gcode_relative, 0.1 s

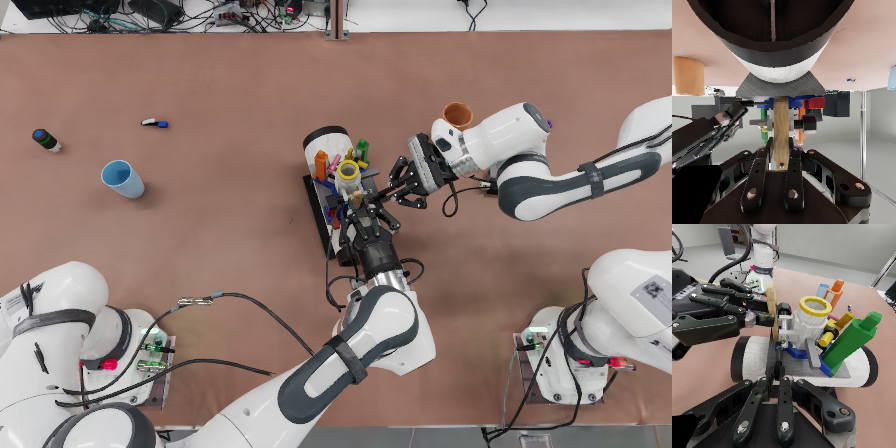R 302 -101 190, -13 72 -68, 95 29 13, 11. L 257 -32 250, 95 27 -12, -27 96 0, 24. Camera -87 14 1038, 35 0 -94, -1 -100 0

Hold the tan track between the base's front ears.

T1 G91 G1 X-1.2 Y3.5 Z-0.2 A0.3 B0.3 C0.1 S0.3
T2 G91 G1 X0.0 Y0.0 Z0.0 A0.0 B0.0 C0.0 S0.0
